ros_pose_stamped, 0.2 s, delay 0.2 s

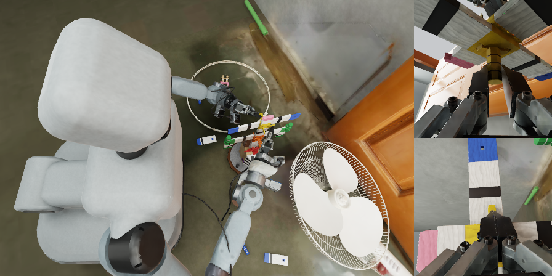R 431 196 434, 39 92 0, -1 0 -100, 0. L 389 247 438, 58 -67 47, 72 16 -67, 14. Camera 159 -190 1290, 1 38 -93, 100 -3 0
right_pose: {position: {x: 0.4307, y: 0.1959, z: 0.4339}, orientation: {x: -0.692, y: 0.144, z: -0.140, w: 0.694}}
right_gripper: {position: 0.0000}
left_pose: {position: {x: 0.3885, y: 0.2466, z: 0.4382}, orientation: {x: -0.001, y: 0.517, z: -0.646, w: 0.561}}
left_gripper: {position: 0.0142}

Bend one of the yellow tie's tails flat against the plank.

right_pose: {position: {x: 0.4249, y: 0.1842, z: 0.4373}, orientation: {x: -0.692, y: 0.142, z: -0.140, w: 0.694}}
left_pose: {position: {x: 0.3885, y: 0.2468, z: 0.4381}, orientation: {x: -0.001, y: 0.517, z: -0.646, w: 0.561}}
left_gripper: {position: 0.0000}
